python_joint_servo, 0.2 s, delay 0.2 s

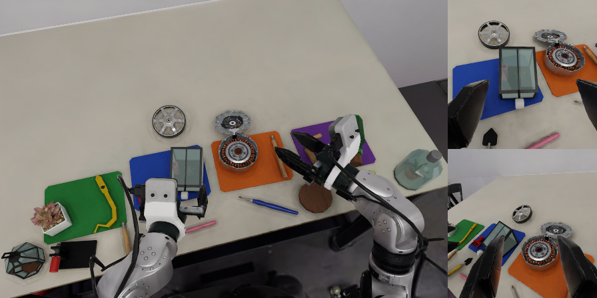R joints -19 -22 -23 -33 42 66 25, 336 -119 194, 80 59 -12, 55 -79 -25, 54. L joints -18 15 13 -46 -65 86 32, 312 94 139, 84 -31 -44, -30 -95 10, 83. Camera 68 60 712, 47 -10 -88, -20 -98 0
right.servo_j([-0.331, -0.383, -0.405, -0.570, 0.731, 1.160, 0.428])
right.gripper.move(0.054)
left.servo_j([-0.322, 0.269, 0.222, -0.799, -1.135, 1.503, 0.559])
left.gripper.move(0.083)

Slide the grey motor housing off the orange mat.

right.servo_j([-0.365, -0.174, -0.231, -0.877, 0.752, 1.487, -0.061])
right.gripper.move(0.039)
left.servo_j([-0.374, 0.311, -0.012, -0.556, -1.082, 1.414, 0.723])
